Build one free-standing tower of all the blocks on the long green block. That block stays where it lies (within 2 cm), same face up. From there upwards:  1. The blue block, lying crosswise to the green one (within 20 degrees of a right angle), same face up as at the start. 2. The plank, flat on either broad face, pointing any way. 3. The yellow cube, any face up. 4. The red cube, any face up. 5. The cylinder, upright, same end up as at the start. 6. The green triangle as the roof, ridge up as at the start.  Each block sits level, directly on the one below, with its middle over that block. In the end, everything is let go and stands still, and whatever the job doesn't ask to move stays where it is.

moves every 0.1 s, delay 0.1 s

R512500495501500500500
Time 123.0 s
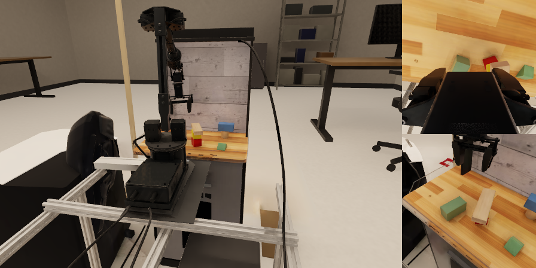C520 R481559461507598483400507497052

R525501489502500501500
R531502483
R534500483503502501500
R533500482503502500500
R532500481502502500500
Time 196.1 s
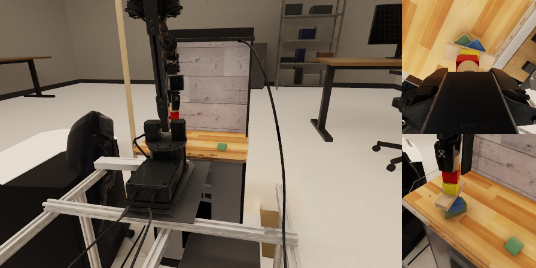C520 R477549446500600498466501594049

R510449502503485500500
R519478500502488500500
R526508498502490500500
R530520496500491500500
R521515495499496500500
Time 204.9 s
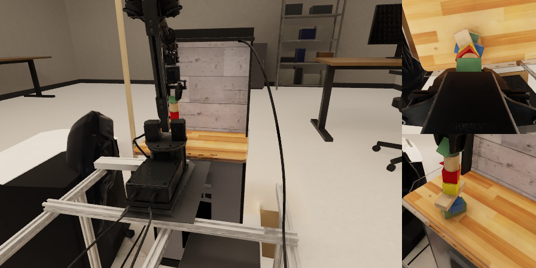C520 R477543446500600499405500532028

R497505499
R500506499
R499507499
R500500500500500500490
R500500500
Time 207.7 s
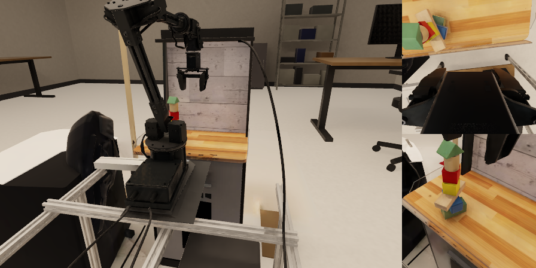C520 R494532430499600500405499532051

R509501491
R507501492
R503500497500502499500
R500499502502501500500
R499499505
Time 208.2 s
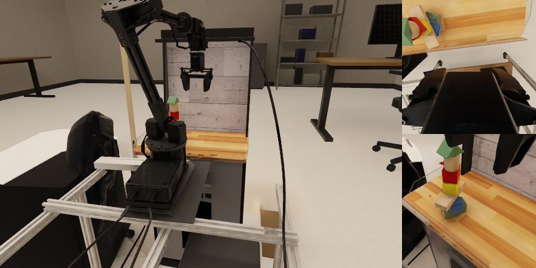C520 R497532428499600499405500532051

R499499503
hold
hold
hold
hold
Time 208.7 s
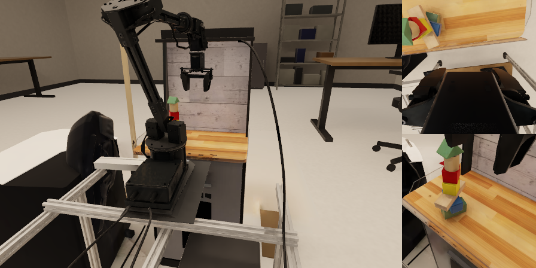C520 R497532428499600499405500532051

hold
hold
hold
hold
hold
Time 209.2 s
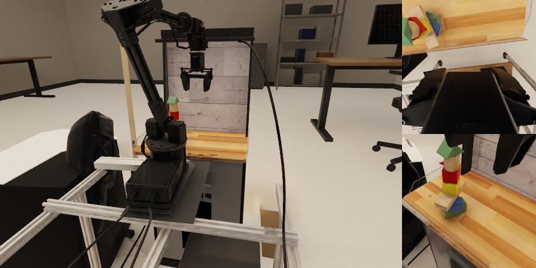C520 R497532428499600499405500532051

done
